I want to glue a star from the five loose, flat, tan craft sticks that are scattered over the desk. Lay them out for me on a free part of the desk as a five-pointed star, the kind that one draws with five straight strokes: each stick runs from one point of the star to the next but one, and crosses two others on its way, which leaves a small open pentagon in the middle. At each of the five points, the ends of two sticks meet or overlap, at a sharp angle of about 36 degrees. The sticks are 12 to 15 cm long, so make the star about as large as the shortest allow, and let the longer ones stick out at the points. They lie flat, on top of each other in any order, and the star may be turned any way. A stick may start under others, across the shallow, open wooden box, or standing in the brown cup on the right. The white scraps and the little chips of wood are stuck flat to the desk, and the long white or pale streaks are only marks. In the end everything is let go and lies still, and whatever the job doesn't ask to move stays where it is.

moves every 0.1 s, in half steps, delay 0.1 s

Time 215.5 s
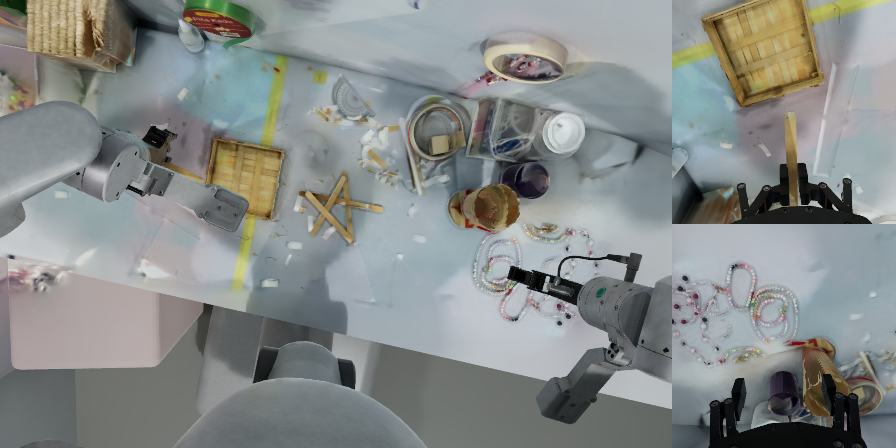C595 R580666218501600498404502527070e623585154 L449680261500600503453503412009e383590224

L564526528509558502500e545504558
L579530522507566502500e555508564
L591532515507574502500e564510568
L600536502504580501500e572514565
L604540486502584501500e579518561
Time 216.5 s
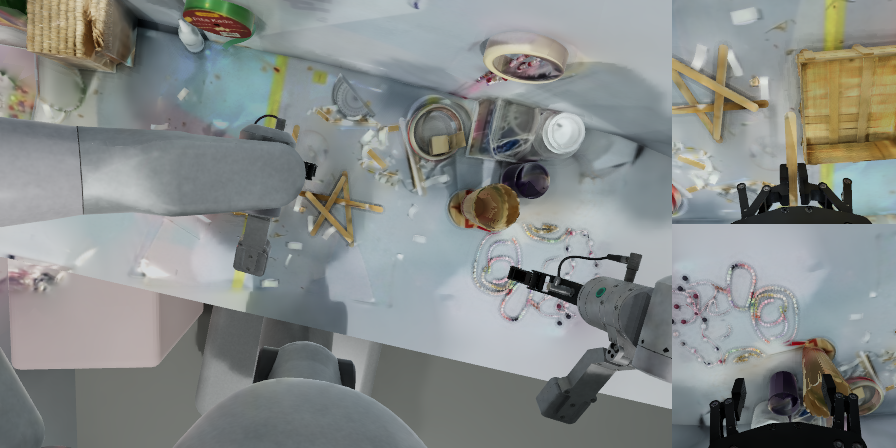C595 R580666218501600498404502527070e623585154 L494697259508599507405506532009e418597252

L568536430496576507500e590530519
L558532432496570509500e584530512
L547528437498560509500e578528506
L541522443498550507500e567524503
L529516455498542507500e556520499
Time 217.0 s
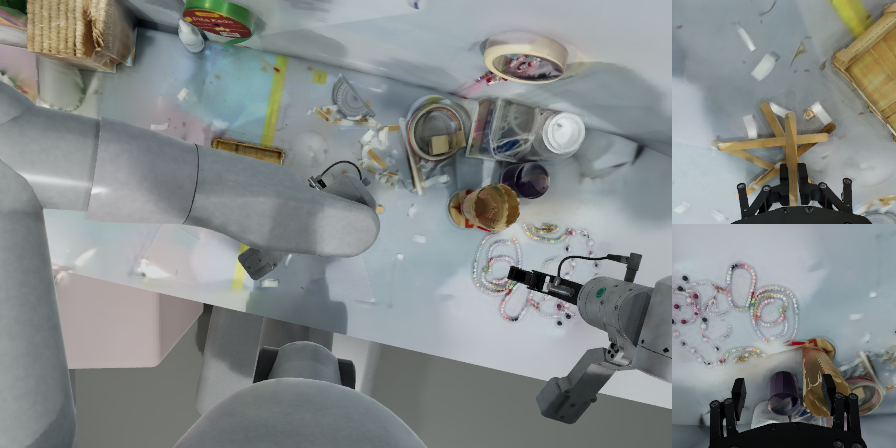C595 R580666218501600498404502527070e623585154 L509704244504600501443501582009e438603256

L520512468500530506500e541514497
L513508480499516504500e526510497
L506504490499506502500e512506499
L503502495
L501502496
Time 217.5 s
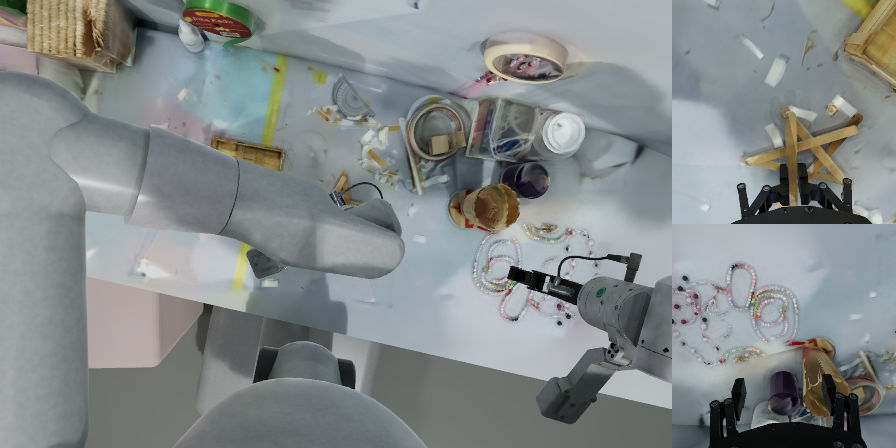C595 R580666218501600498404502527070e623585154 L513706238500600500459500591009e446605256

L501502496
hold
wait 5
L506510500
L511522501
L508518498
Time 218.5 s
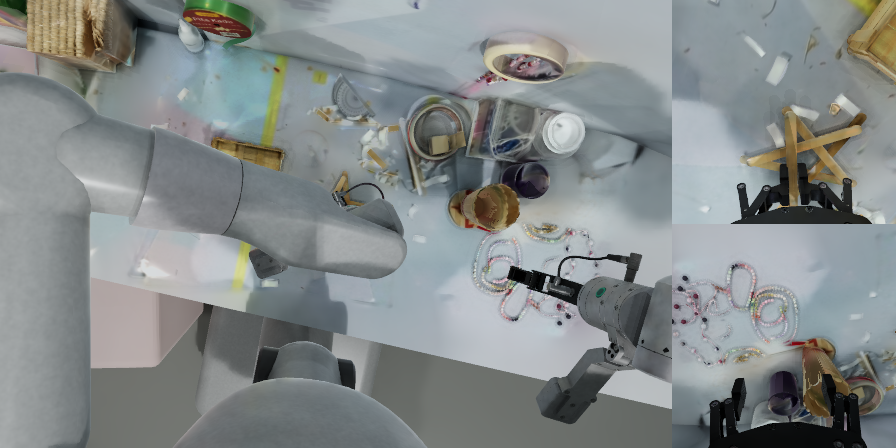C595 R580666218501600498404502527070e623585154 L514707238500600500459500591009e447606256

L499510496
L498506499
L498504501500500500513
L498502501500500500513
L498502501500500500509
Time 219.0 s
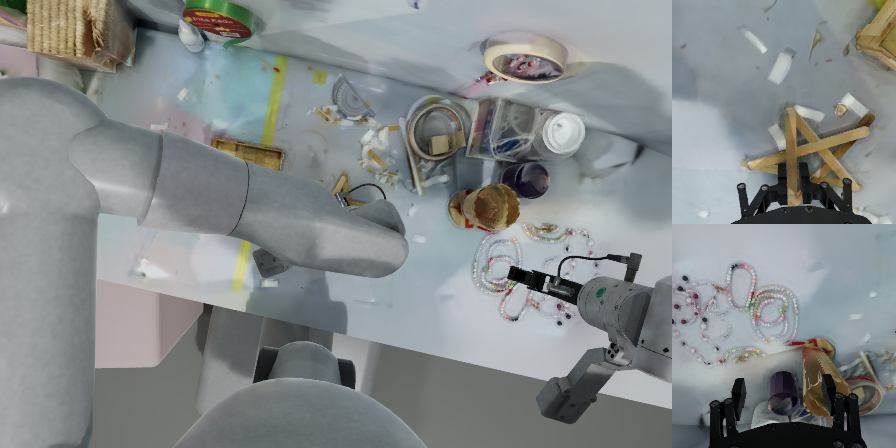C595 R580666218501600498404502527070e623585154 L515709238500600500459500591015e448608255

hold
hold
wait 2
L500482500
L500464500
L513440509502500499540
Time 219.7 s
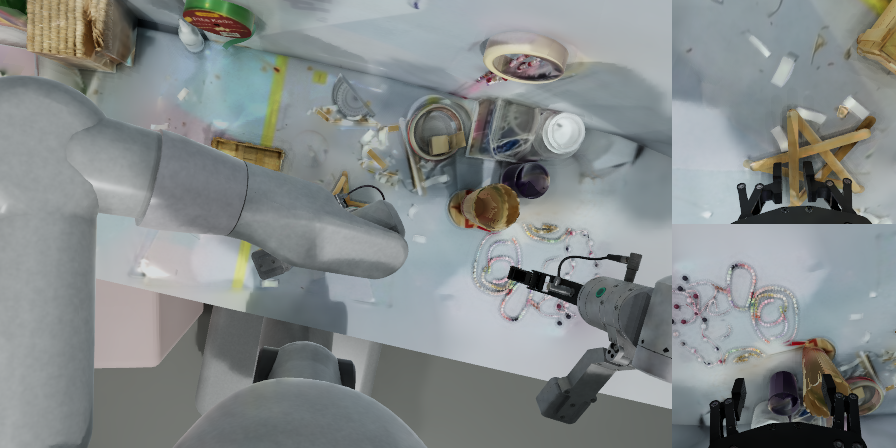C595 R580666218501600498404502527070e623585154 L514708237499600499459500591020e448606256

L523428517502500499540e506460507
L530422519501502498538e512452505
L531422516501502498519
L531420516504502499508
L531420516
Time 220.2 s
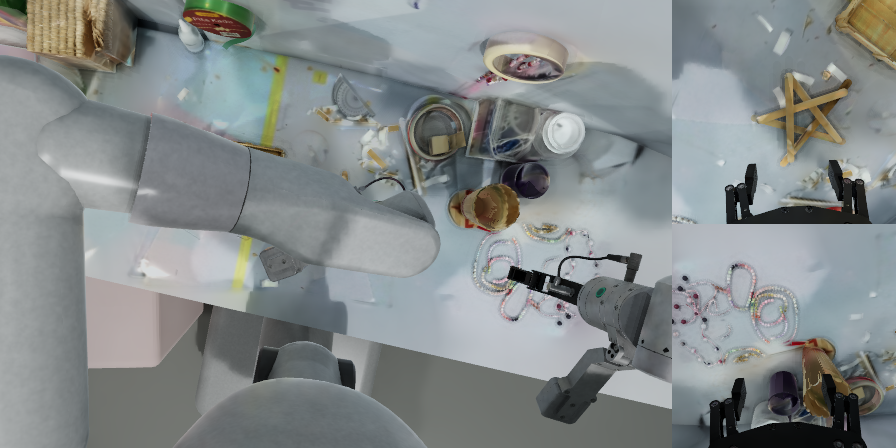C595 R580666218501600498404502527070e623585154 L519690239499600499458501591069e449596257

L520452513
L509484510
L501498502
hold
hold
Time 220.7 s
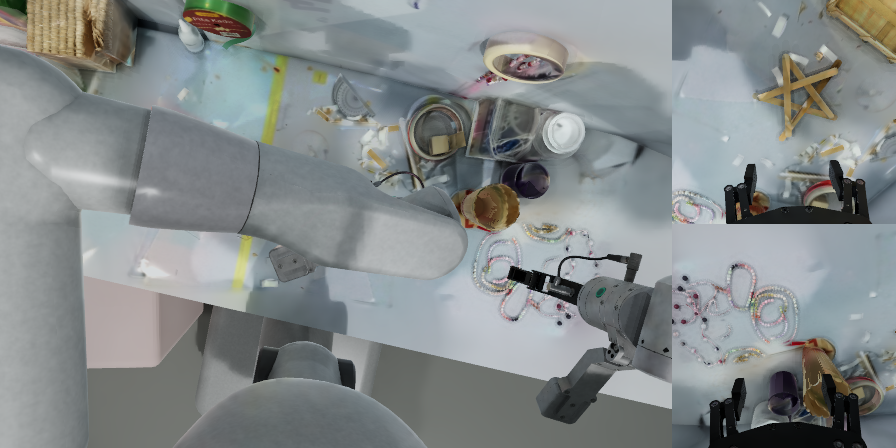C595 R580666218501600498404502527070e623585154 L522682241500600500459500591070e451590257

hold
hold
hold
hold
hold
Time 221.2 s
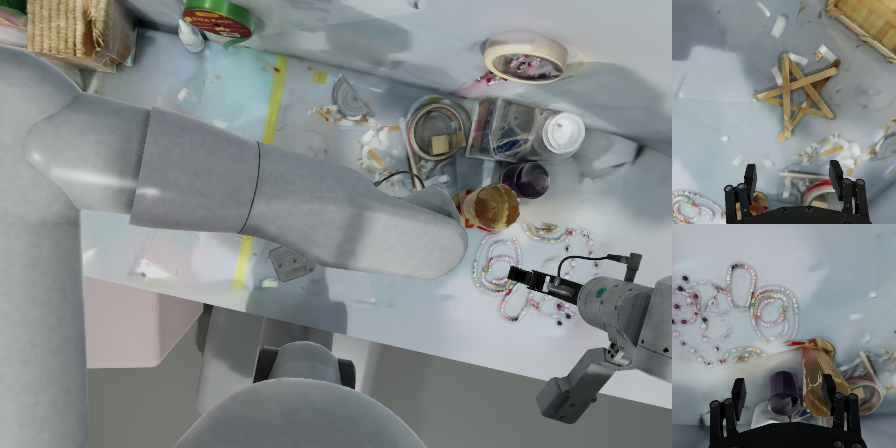C595 R580666218501600498404502527070e623585154 L522682241500600500459500591070e451590257

hold
hold
hold
hold
hold
